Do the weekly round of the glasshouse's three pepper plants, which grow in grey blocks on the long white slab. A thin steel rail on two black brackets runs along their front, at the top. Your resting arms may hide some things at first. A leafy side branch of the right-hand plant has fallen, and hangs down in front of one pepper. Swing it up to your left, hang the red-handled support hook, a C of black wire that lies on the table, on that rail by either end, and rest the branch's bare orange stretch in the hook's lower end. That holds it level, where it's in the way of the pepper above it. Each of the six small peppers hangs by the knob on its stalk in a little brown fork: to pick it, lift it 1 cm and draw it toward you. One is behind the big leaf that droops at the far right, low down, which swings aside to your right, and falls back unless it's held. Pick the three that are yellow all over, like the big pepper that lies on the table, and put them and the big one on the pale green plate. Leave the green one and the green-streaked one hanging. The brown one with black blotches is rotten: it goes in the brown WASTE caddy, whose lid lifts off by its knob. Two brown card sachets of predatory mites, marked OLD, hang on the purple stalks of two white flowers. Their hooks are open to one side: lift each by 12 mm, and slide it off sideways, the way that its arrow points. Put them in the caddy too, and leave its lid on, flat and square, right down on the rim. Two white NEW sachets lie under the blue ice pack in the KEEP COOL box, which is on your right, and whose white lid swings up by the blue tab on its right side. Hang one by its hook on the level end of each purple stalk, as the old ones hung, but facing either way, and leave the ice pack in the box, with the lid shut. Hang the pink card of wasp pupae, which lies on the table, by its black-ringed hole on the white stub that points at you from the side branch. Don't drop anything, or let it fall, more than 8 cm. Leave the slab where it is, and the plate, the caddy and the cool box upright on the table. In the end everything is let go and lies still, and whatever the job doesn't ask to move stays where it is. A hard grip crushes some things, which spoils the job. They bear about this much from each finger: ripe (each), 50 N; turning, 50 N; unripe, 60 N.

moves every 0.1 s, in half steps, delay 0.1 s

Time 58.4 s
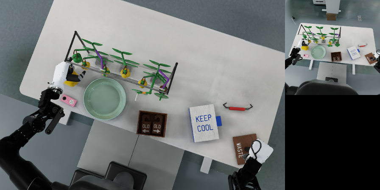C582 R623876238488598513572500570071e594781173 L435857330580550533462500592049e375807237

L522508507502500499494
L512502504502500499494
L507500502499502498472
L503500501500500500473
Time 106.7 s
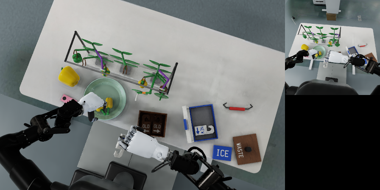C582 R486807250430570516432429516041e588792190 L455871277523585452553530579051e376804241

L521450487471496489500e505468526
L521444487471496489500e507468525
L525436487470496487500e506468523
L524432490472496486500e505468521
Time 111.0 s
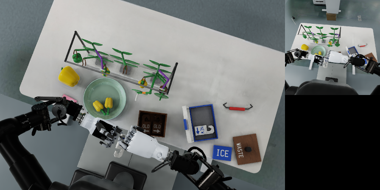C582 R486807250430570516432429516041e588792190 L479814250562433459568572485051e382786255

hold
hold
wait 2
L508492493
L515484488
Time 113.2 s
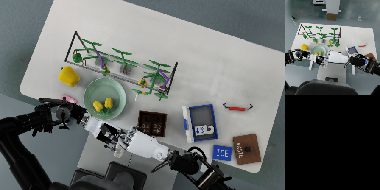C582 R486807250430570516432429516041e588792190 L483809247562433459568572485041e383783256

R498500501502500499519
R498500501500500500509
hold
hold
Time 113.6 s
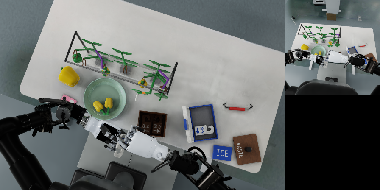C582 R486807250430570516432429516048e588791190 L483809247562433459568572485041e383783256

hold
R518484496
R535466492
R546458493
R546458493
R529476499
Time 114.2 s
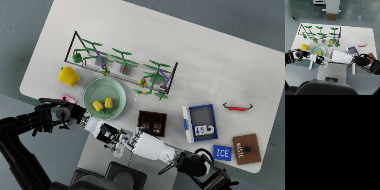C582 R492801248430570515432428516048e590787186 L483809247562433459568572485041e383783256

R511494502
hold
hold
L506498511495494498490e500508500
L519492544481478494490e499526496
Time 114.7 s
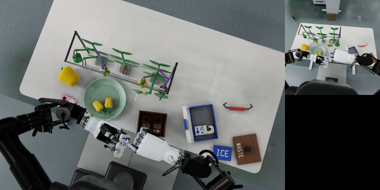C582 R495799248430570516432429516049e591785183 L484809247562433460568572485041e383784256

L531492591464458489490e498550488
L525506629447442488490e494570477
L501532656435432488490e491582463
L468564667427428489490e488586451
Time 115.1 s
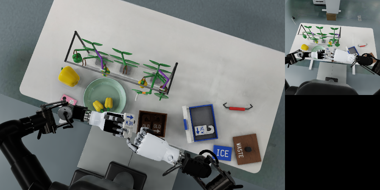C582 R495799248430570516432429516049e591785183 L489806270561421503579561492041e382794252

L436596659423430490490e486582441
L418614630430438492490e488570439
L417610590444450496490e490552446
L442576547463470498490e492530465
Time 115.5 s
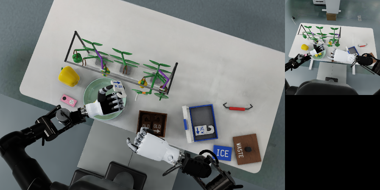C582 R495799248430570516432429516049e591785183 L475822302538435566585553503041e380808243

L477536514485488499490e497512484
L496510501
hold
hold
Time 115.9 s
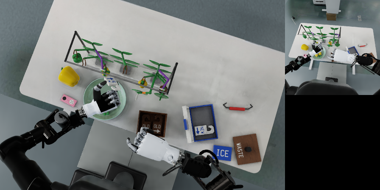C582 R495799248430570516432429516049e591785183 L470829306531442576585553505041e379812239

hold
L501498510491496492490e506508498
L508488535472482474490e521534488
L512482553448470452490e542562475
L516496547429472435490e559576461
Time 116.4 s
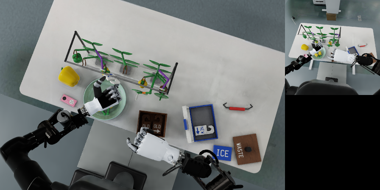C582 R495799248430570516432429516049e591785183 L470827313515451586590542508041e382816237

L515510531426480432490e564576453
L515514514437488439490e560562452
L515514499459496459490e541538465
L509508495484500484490e518516483
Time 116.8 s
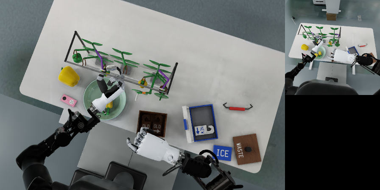C582 R495799248430570516432429516049e591785183 L471828319490495599599504510041e393828229

L503502497
hold
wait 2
L492498507502500499490
L486498515504502499490
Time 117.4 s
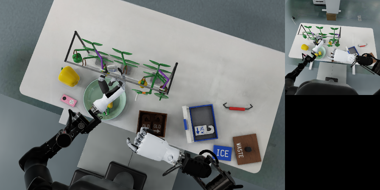C582 R495799248430570516432429516049e591785183 L472828319490500600600500510041e394830227

L484500516504502499490
L482498508
L482498502
L485500501
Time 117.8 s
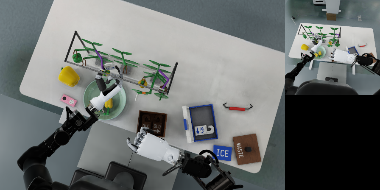C582 R495799248430570516432429516049e591785183 L469828321491498600600499509041e393829228

L487500498
L485500499
L483500500
L487500500
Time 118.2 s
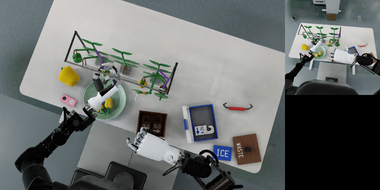C582 R495799248430570516432429516049e591785183 L466828321491498600600499509041e391829227

L489500499
L489500499
L489500499
L489500499
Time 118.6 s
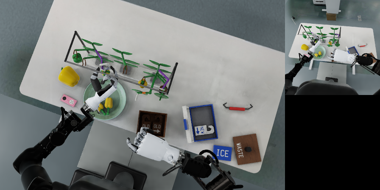C582 R495799248430570516432429516049e591785183 L464828321491498600600499509041e390828226

L489500499
L491500499
L496502499
L498506501
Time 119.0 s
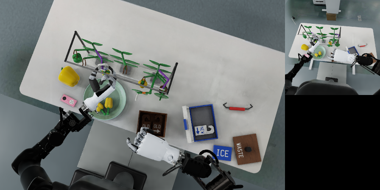C582 R495799248430570516432429516049e591785183 L463828320491498600600499509041e389828226

L498508501
L500510500
L502510499
L502510499
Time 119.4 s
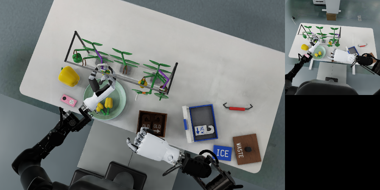C582 R495799248430570516432429516049e591785183 L462830321491498600600499509041e389828225

L502506499
L500506500
L500504500
L501504497
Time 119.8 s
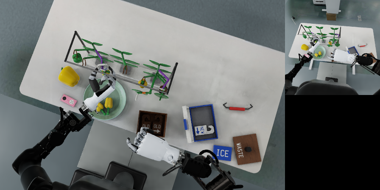C582 R495799248430570516432429516049e591785183 L462831321491498600600499509041e389828225

hold
hold
hold
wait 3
L500500500500500500515
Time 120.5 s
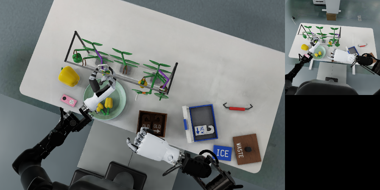C582 R495799248430570516432429516049e591785183 L463831320491498600600499509041e389828225

L500500500500500500515
L500500500500500500505
hold
hold
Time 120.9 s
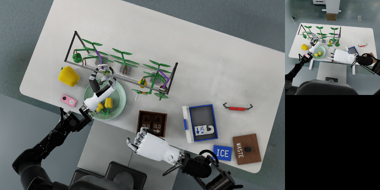C582 R495799248430570516432429516049e591785183 L463831320491498600600499509045e389828225

hold
L501500496
L501500489
L502502487
L501502489
L501502489
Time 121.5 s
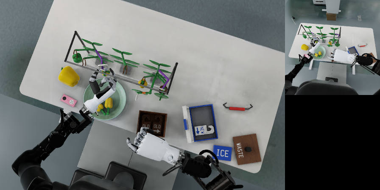C582 R495799248430570516432429516049e591785183 L463831319491498600600499509045e389828224

L501502489
L500502494
L500500494
L500500494
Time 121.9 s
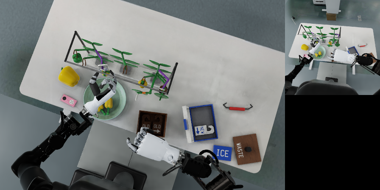C582 R495799248430570516432429516049e591785183 L463831317491498600600499509045e388828223

L499502492
L499502492
L501500491
L500500494
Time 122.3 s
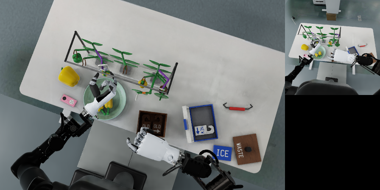C582 R495799248430570516432429516049e591785183 L463831315491498600600499509045e388828222

L500500494
L499502492
L499502492
L501502496
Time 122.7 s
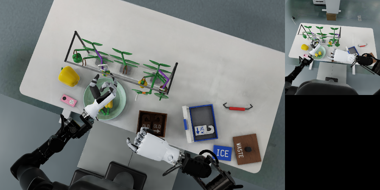C582 R495799248430570516432429516049e591785183 L463831314491498600600499509045e387828221

L499500498
hold
hold
hold
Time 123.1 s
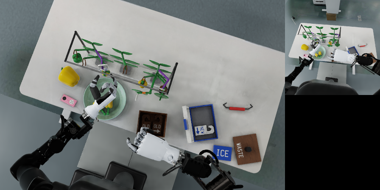C582 R495799248430570516432429516049e591786183 L463831313491498600600499509045e387828220

hold
R523520524494510496500e501504496
R585570576481538487500e504510482
R667632616466568476500e507516464
R725670609455582469500e508516455
R731664565458576470500e507514458
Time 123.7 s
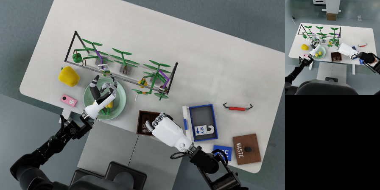C582 R519817265447582524434443550049e592787179 L463831313491498600600499509045e387828220

R665612524471552478500e504508469
R571548503487522492500e502504487
R513510500
hold
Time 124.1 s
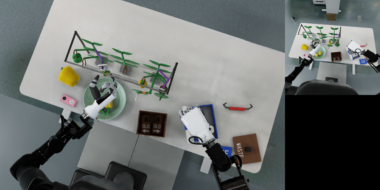C582 R546836271465591522448462576049e593789174 L463831313491498600600499509045e387828220

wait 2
R534550501487516498500e498516501
R611666485456552496500e491550503
R660756437431576490500e483576500
R591672439454546495500e487552498
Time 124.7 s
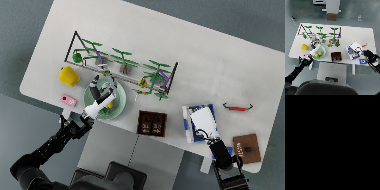C582 R562857269473596511469480593049e592794174 L463831313491498600600499509045e387828220

R543604447472524497500e490534497
R525552475485514499500e494518500
R507526485494504500500
hold
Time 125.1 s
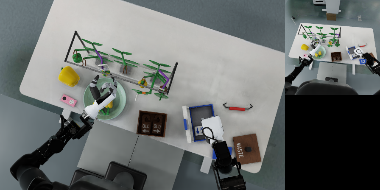C582 R573878260476597497487500599049e590801174 L463831313491498600600499509045e387828220

hold
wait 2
R500520500
R500542500
R497540497
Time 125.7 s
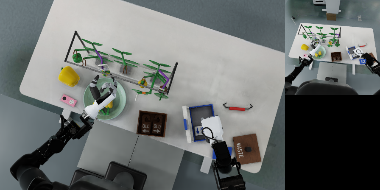C582 R573881260476597498486499599049e590802174 L463831313491498600600499509045e387828220

R495524498
R498512501
R500508500
R500504500500500500473
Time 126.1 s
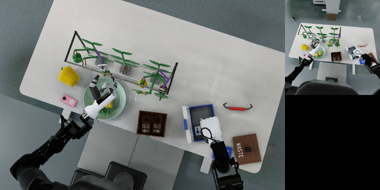C582 R573885260476597497486499599049e588805175 L463831313491498600600499509045e387828220

R499502498500500500473
R499502498500500500489
R500502500498500501489
R500502500497500499489
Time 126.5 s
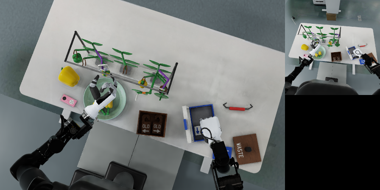C582 R572885260476597497486499599041e588805175 L463831313491498600600499509045e387828220

R500484500
R499466498
R503454503
R506452504
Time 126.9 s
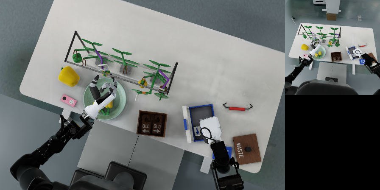C582 R572882260476597496486501599041e589803175 L463831313491498600600499509045e387828220

R505470502
R505488502
R503498501
hold
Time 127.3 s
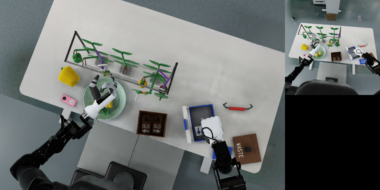C582 R572877260476597496486500599041e590801174 L463831313491498600600499509045e387828220

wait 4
R500484506498512513490
R498468511496522525490
R498458513495524529490
R496456514497524528490
R493452515498522530490
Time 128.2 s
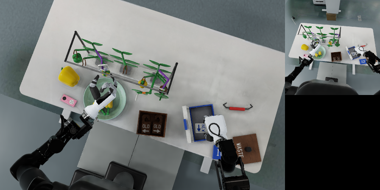C582 R571870262458591498501502600041e591800173 L463831313491498600600499509045e387828220

R487452513498520530490
R484452516500520532490
R481452517501520534490
R475454515501516534490
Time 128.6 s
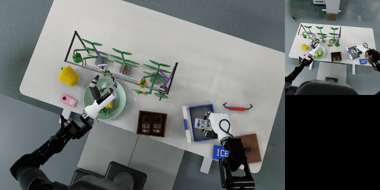C582 R568859266438578506516505599041e591799173 L463831313491498600600499509045e387828220

R474456515501516534490
R470458519501516534490
R466458518503514535490
R465460516504514537490
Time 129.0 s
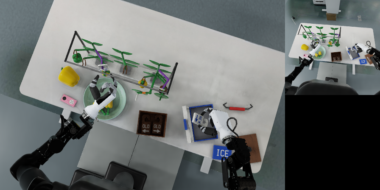C582 R562849270421559516526509596041e591801172 L463831313491498600600499509045e387828220

R467466515502514535490
R467470515502514535490
R467470515502514535490
R470474512500512536490
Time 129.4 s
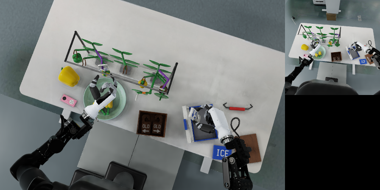C582 R556841274411536527534515593041e590804171 L463831313491498600600499509045e387828220

R470474512502512537490
R474478511500514536490
R473482507498514537490
R475482507498514537490
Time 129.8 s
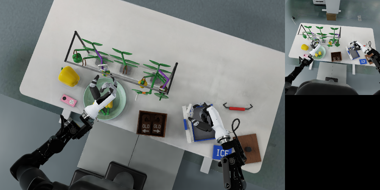C582 R551834276407511536538524589041e588808170 L463831313491498600600499509045e387828220

R476484504498512537490
R478484503498512537490
R477486501496512537490
R478486499496512537490
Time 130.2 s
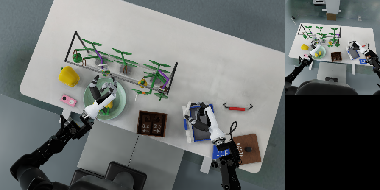C582 R547830278412486545538536585041e585812169 L463831313491498600600499509045e387828220

R480486498496510537490
R482488498496510537490
R482486498496510537490
R482486498495508540490
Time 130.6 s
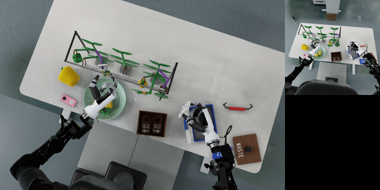C582 R544826278423465553534548581041e582817166 L463831313491498600600499509045e387828220

R484486497495508540490
R484484495494508538490
R484484495494508538490
R486484496494508538490
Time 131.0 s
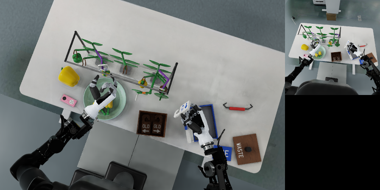C582 R541822278439447559523559577041e578822164 L463831313491498600600499509045e387828220

R488484496495506540490
R488484496495506540490
R488484496494506538490
R488484496494504538490
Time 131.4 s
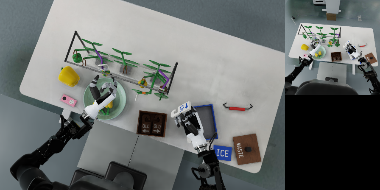C582 R539818277460435564509567574041e574827162 L463831313491498600600499509045e387828220

R490484497495504540490
R491488499492504539490
R494488500492506539490
R494490500492504539490
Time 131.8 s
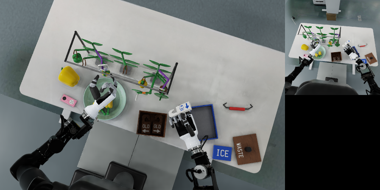C582 R538815277481430569492571570041e568831161 L463831313491498600600499509045e387828220

R494492502492504539490
R495496504490504539490
R495496504490504539490
R495500504490504537490
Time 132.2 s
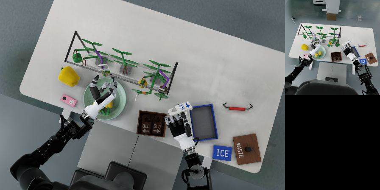C582 R538814278503433574474571565041e561836161 L463831313491498600600499509045e387828220

R494502506490504537490
R494504508488504538490
R495506510488502538490
R495508510490502537490
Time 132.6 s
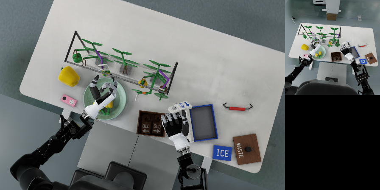C582 R537814279522444579457567560041e554839162 L463831313491498600600499509045e387828220

R493510511488502538490e484506510
R492514513486502539490e493502511
R492512513489502536490
R490512514489502536490
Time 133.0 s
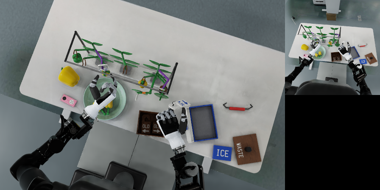C582 R536817282538460583440558555041e550841164 L463831313491498600600499509045e387828220

R490516514488500538490e484504516
R491514516488500538490e493502515
R493514517489500536490
R489512517490500537490
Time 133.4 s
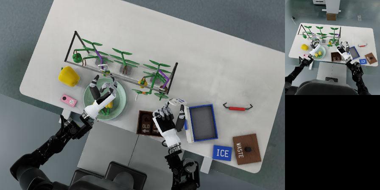C582 R535820285547479586426544551041e546842167 L463831313491498600600499509045e387828220

R487512517490500537490
R487510517492500539490e498500518
R487510517492502539490e508498518
R491512516491500535490
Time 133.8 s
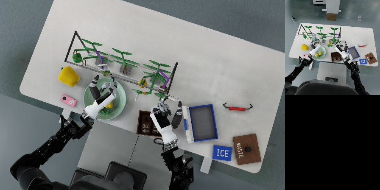C582 R533823288550500587416524548041e541843171 L463831313491498600600499509045e387828220

R488510515493500534490
R491504510495500523490
R491502510496500520490e520496510
R492504509497500522490e531494511
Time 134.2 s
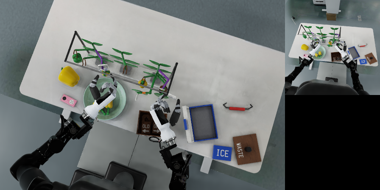C582 R531825291548515586412507548041e538843173 L463831313491498600600499509045e387828220

R497508510496500518490
R496504506496500512490
R494502506497500516490e518496509
R492502509497500522490e525494511
